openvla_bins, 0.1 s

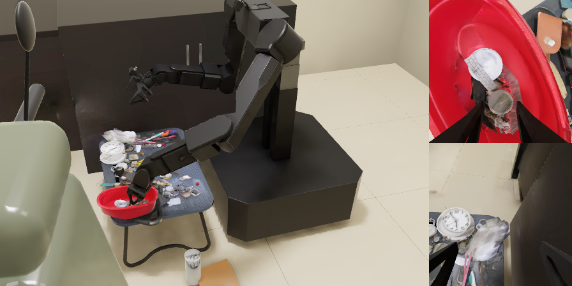R -371 -208 2081, -80 56 20, -28 -65 71, 99. L -295 206 1760, -36 70 61, 29 -54 79, 40. Base. Camera 1227, 0 -83 -56

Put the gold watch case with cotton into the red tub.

128 128 128 128 128 128 253 130 129 127 126 129 124 103 128 128 128
